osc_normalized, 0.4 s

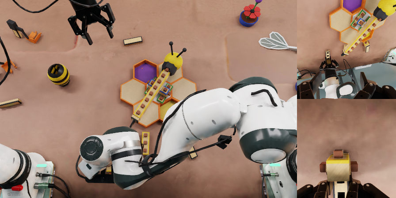R 32 185 14, 2 0 -100, 1 100 0, 32. L 385 186 360, -56 -31 -77, 12 -95 30, 76. Camera -89 19 1042, 36 1 -93, 0 -100 -2

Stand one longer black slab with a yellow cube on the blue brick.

[0.000, 0.000, 0.000, 0.000, 0.000, 0.001, 1.00, 0.000, 0.000, 0.000, 0.000, 0.000, 0.000, -0.73]
